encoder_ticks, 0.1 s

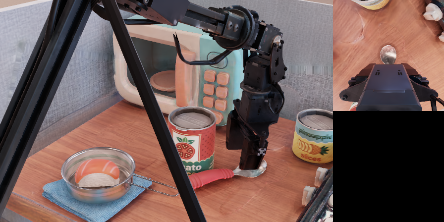R joints -7 36 -13 3 68 33, 402 -38 38, -6 6 -100, -67 -74 -1, 43. Camera -125 -269 411, 72 49 -48, 56 -83 0
1973,2461,1903,2081,2825,2428,43

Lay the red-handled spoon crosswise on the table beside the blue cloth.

1975,2476,1915,2081,2811,2429,44
